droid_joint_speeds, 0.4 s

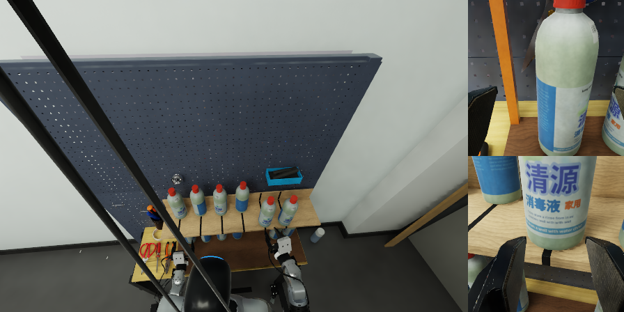R joints 8 -48 -43 -40 70 39 10, 278 -217 357, 94 34 -8, 34 -94 -2, 41. L joints 3 16 -5 15 -14 -31 9, 287 205 138, 99 11 -2, 11 -99 1, 81. Camera -41 -61 1145, 70 2 -72, 4 -100 1

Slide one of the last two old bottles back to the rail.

[0.00, 0.00, 0.00, 0.00, 0.00, 0.00, 0.00, 0.52, 0.00, 0.00, 0.00, 0.01, 0.00, -0.01, 0.00, 0.00]
